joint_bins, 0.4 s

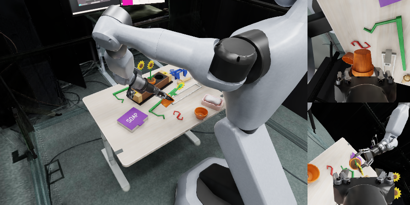R joints -66 33 11 112 -3 33 -43, 344 -64 221, 18 93 -33, 64 14 75, 78. L joints 142 55 -56 -80 97 21 -56, 374 94 122, -32 -72 -62, 94 -14 -32, 63. Camera -252 611 825, 62 -41 -67, -56 -83 -1

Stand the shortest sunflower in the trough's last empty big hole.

128 128 128 128 128 128 128 223 122 153 115 134 143 141 108 62
